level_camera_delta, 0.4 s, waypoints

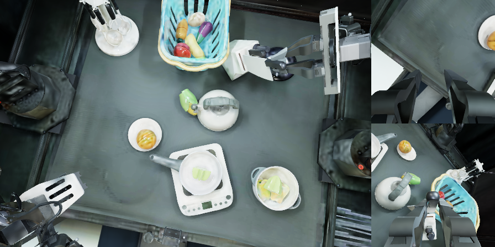R 186 455 205, -82 57 9, -34 -59 73, 14. L -259 534 -50, -3 100 8, 86 -1 51, 32. Camera 719, 0 99 17, 100 0 0

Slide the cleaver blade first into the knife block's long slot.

R498521515493503499486 L500500500500500500501
